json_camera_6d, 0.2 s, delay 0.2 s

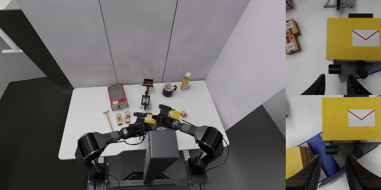R 141 166 1012, 15 13 98, 95 26 -18, 33. L -12 205 988, 6 10 99, 99 11 -7, 28. Camera 1072, 0 -55 -84
{"right": {"position": [0.141, 0.166, 1.012], "rotation": [0.278, -0.957, 0.081, 0.948, 0.260, -0.183], "gripper": 0.033}, "left": {"position": [-0.012, 0.205, 0.988], "rotation": [0.117, -0.989, 0.094, 0.991, 0.111, -0.071], "gripper": 0.028}}

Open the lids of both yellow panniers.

{"right": {"position": [0.143, 0.169, 1.037], "rotation": [0.276, -0.958, 0.077, 0.950, 0.260, -0.172], "gripper": 0.032}, "left": {"position": [-0.012, 0.207, 1.013], "rotation": [0.110, -0.989, 0.094, 0.992, 0.104, -0.070], "gripper": 0.029}}
